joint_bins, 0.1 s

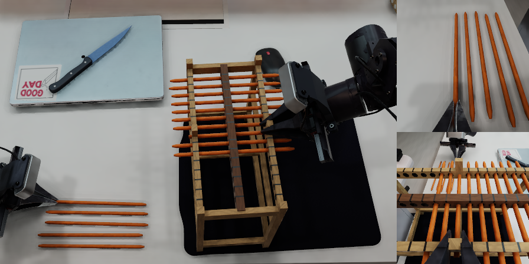R joints 2 108 95 -72 -59 -85, 360 -134 201, -2 86 -51, 100 1 -1, 12. L joints 15 124 76 -65 49 121, 327 259 17, -6 -79 -61, -100 8 1, 5. Camera 0 2 830, 49 -3 -87, -6 -100 1

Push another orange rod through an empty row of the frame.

128 128 128 128 128 128 0 129 113 127 119 130 128 0
